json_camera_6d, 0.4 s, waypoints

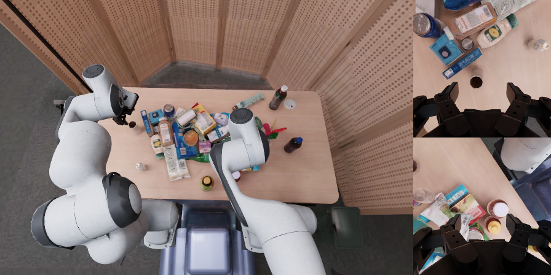R 167 88 897, 20 47 86, -58 76 -28, 66. L -370 -103 983, 1 35 94, -27 90 -34, 70. Camera 1154, 0 -36 -93
{"right": {"position": [0.167, 0.088, 0.897], "rotation": [0.790, 0.443, -0.423, -0.580, 0.763, -0.284], "gripper": 0.066}, "left": {"position": [-0.370, -0.103, 0.983], "rotation": [0.963, 0.248, -0.102, -0.268, 0.902, -0.339], "gripper": 0.070}}

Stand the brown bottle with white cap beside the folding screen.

{"right": {"position": [0.132, 0.142, 0.970], "rotation": [0.471, 0.599, -0.648, -0.859, 0.477, -0.184], "gripper": 0.066}, "left": {"position": [-0.414, -0.093, 1.115], "rotation": [0.911, 0.387, -0.142, -0.412, 0.852, -0.322], "gripper": 0.070}}
